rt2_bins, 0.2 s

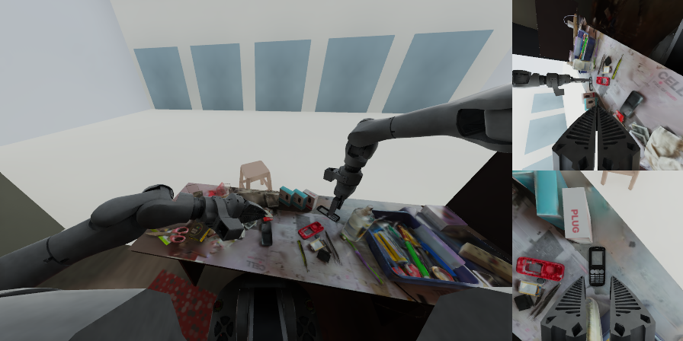R 382 -352 49, 0 0 -100, 62 -79 1, 59. L 250 5 182, 41 -73 -55, -29 46 -84, 0. Base. Camera -119 24 608, 84 1 -54, 0 -100 -2

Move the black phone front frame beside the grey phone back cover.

0 127 128 120 128 129 128 128 130 128 132 144 134 128 255 128 128 128
